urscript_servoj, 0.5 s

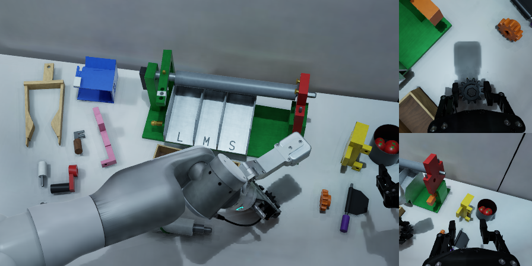R joints 30 69 -30 -115 78 37 -18, 539 -260 221, 84 25 -48, 33 -94 9, 37. L joints -77 11 94 -67 -95 46 16, 545 -71 32, 35 -36 -86, -70 -71 1, 38. Camera 103 -15 1043, 48 8 -87, 15 -99 0
servoj([0.5209, 1.2003, -0.5289, -2.0050, 1.3561, 0.6382, -0.3167]) # right
rq_move(121) # right
servoj([-1.3486, 0.1931, 1.6449, -1.1629, -1.6666, 0.8061, 0.2867]) # left
rq_move(117) # left

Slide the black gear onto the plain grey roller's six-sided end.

servoj([0.4080, 1.1898, -0.4683, -2.0057, 1.3995, 0.5938, -0.3594]) # right
rq_move(122) # right
servoj([-1.3482, 0.1923, 1.6453, -1.1622, -1.6654, 0.8046, 0.2867]) # left
rq_move(255) # left
